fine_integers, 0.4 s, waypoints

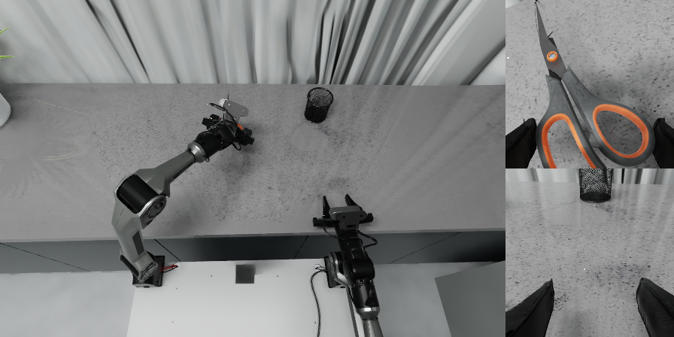R 179 -281 49, 97 7 -24, 8 -100 3, 60. L 428 44 76, 70 -7 -71, -31 -93 -22, 85. Camera -153 -30 887, 46 0 -89, 0 -100 0
17943,-28090,4872,-24546,-1288,-19206,6000,42819,4415,7550,-27737,5717,-11595,8455

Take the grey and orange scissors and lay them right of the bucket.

19002,-23003,10466,-24342,-8032,-18221,5982,37422,2776,11167,-26014,13621,-12475,4412
